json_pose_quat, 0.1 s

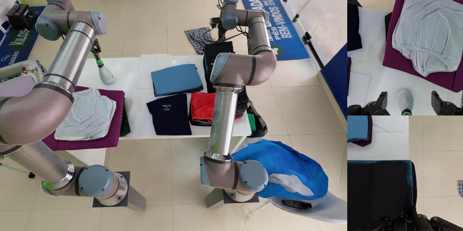R 870 -314 129, 9 1 -100, 100 -1 9, 9. L 557 399 313, -1 0 -100, -18 98 0, 74. Camera -162 -3 1011, 49 0 -87, -3 -100 -1
{"right": {"position": [0.870, -0.314, 0.129], "rotation": [0.031, 0.709, 0.703, 0.036], "gripper": 0.009}, "left": {"position": [0.557, 0.399, 0.313], "rotation": [0.004, 0.091, -0.996, 0.002], "gripper": 0.074}}

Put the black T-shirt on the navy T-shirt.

{"right": {"position": [0.882, -0.314, 0.096], "rotation": [0.034, 0.710, 0.702, 0.037], "gripper": 0.003}}
